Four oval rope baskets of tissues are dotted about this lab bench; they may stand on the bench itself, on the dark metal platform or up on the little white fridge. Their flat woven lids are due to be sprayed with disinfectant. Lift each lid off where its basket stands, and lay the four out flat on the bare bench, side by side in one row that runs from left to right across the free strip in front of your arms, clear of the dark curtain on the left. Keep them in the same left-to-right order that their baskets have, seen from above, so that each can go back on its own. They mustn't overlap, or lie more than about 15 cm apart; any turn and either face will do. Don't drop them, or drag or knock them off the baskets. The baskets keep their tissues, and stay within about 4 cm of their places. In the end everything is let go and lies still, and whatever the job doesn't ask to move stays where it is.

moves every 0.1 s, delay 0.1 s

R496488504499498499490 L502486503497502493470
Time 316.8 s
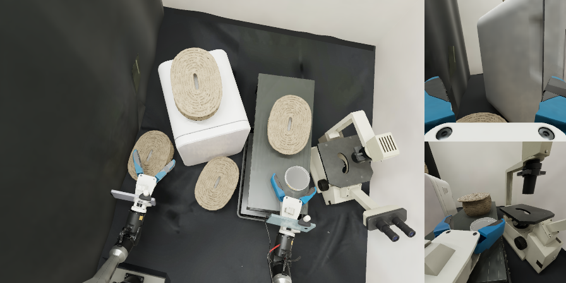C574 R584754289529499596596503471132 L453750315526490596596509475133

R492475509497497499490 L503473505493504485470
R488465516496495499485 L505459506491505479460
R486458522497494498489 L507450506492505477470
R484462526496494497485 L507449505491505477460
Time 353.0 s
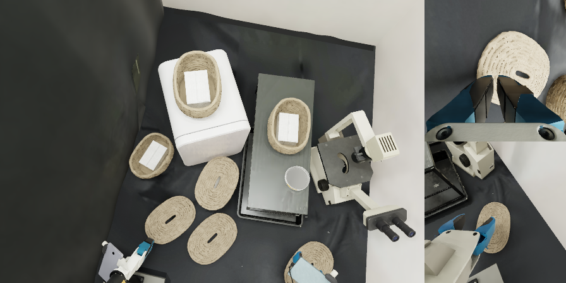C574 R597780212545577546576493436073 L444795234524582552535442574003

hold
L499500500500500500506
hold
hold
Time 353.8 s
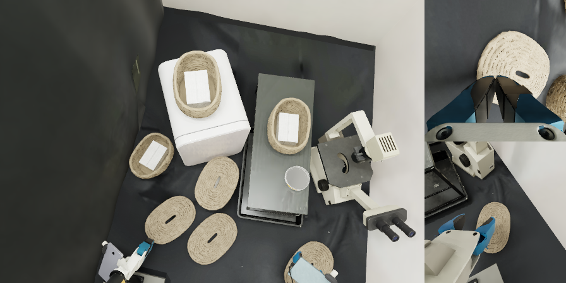C574 R597780212545577546576493436073 L443795234524582552535442574000

L500501500500500500540
L500501499500499500540
L498494495500499500529
L495487491499499500510
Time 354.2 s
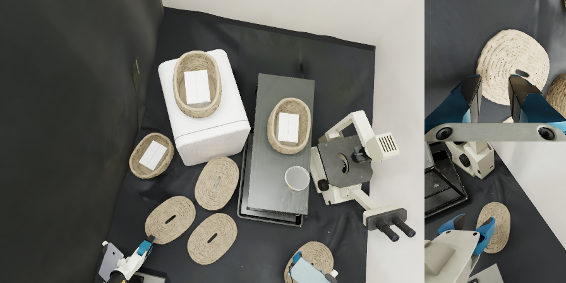C574 R597780212545577546576493436073 L444794234525581553534442574041

L493476491499499501505
L494469491
L506477503502502499500
L516489515506503497500
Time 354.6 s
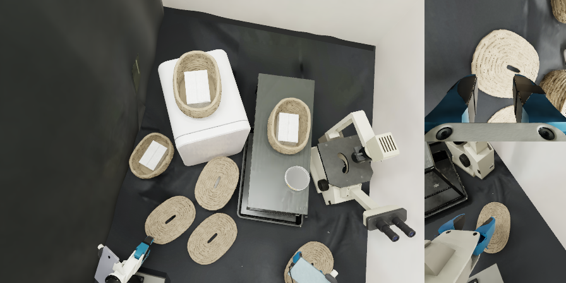C574 R597780212545577546576493436073 L444784233527580554534440572046

L524499523508504497500
L528502528510505496500
L529504530511504495500
L530505530511505495500
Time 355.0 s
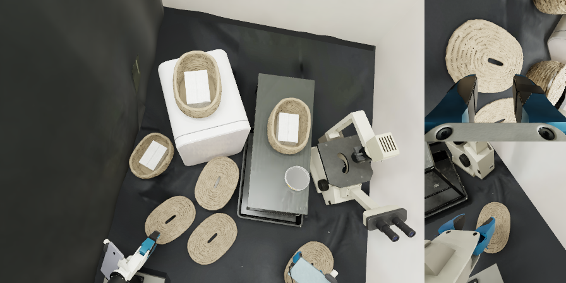C574 R597780212545577546576493436073 L452783240534572561534431564046

L532505528511506495500
L533504527512506495500
L534503526513507494500
L535502525513507493500
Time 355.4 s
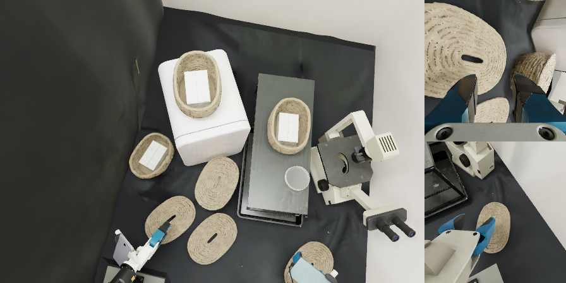C574 R597780212545577546576493436073 L463785249542562567532421552046

L535500522512508493500
L534498520512508493500
L531497518512509494500
L529497516511509494500
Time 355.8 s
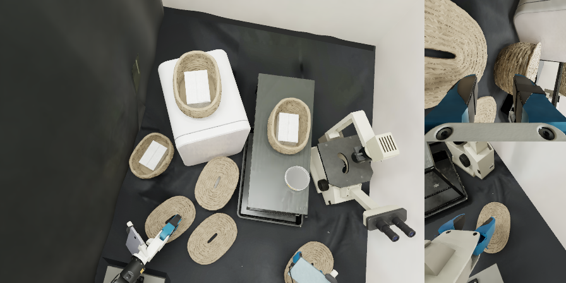C574 R597780212545577546576493436073 L474784256551549570529413539046

L528496514510510493500
L529496511508512492500
L529496507507513492500
L526497504506512492500
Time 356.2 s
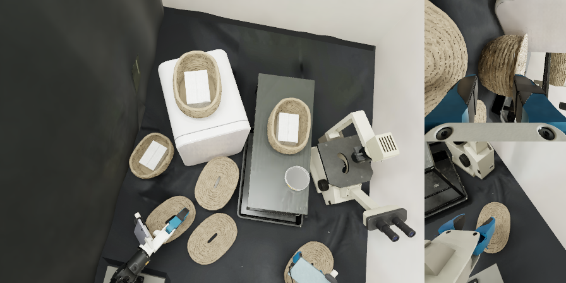C574 R597780212545577546576493436073 L481784263561538569527408527046

L521496502505510493500
L517497501504509494500
L514500500503508496500
L513499500502507497500
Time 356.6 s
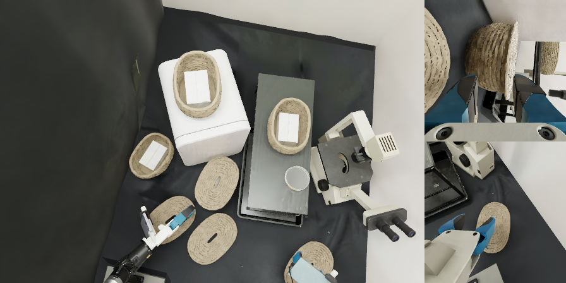C574 R597780212545577546576493436073 L486783265569530565522405521046

L512497501503507497500
L512497502503507496500
L512497501503507496500
L510497500502505497500
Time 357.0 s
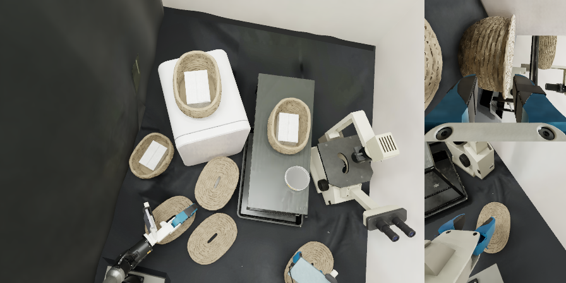C574 R597780212545577546576493436073 L489782266574526562520404517046

L507498498501504498500
L505499497
L504500497
L504501497
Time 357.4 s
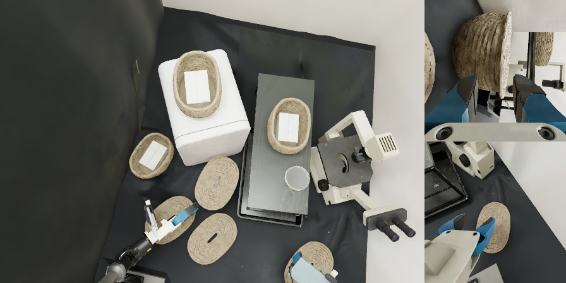C574 R597780212545577546576493436073 L490782267575525561519403516046

L504501497
L503501497
L502500498
hold
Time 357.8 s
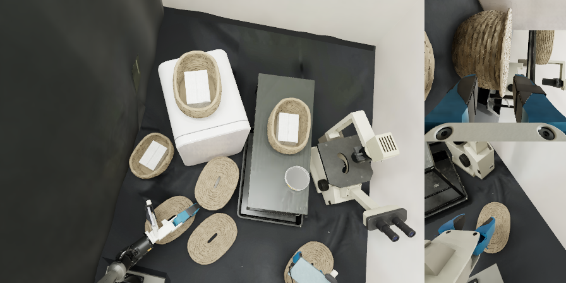C574 R597780212545577546576493436073 L491782266576524560519403516046

hold
hold
L506501505
L512502509
L515502512
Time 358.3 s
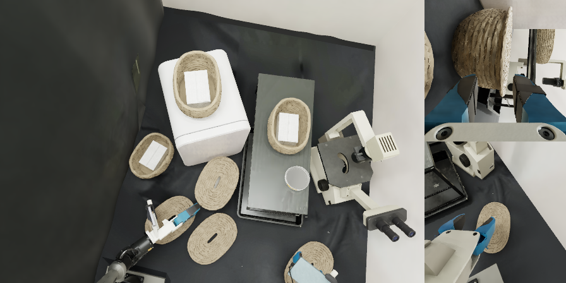C574 R597780212545577546576493436073 L493782267577525559519403516046

L514501514
L510501511501499501490
L506503508501499501490
L502504505500499501477
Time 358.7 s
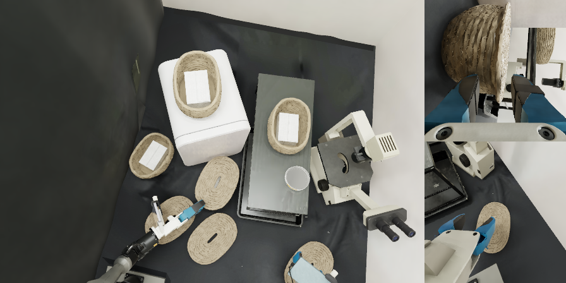C574 R597780212545577546576493436073 L497783270577524559518403516037

L501501504500499501481
L500499503501499500492
L500498502
L500498502
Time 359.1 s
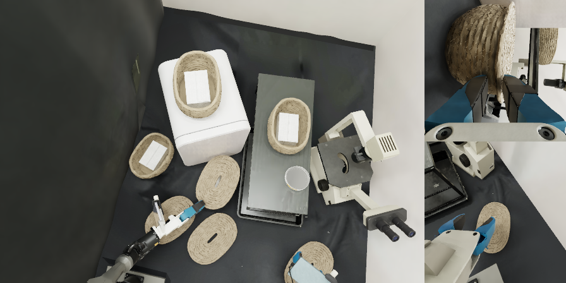C574 R597780212545577546576493436073 L497783270577524559519403516019

L500499502
L500499502500499501481
L500499501500499501481
L499502500500500501492
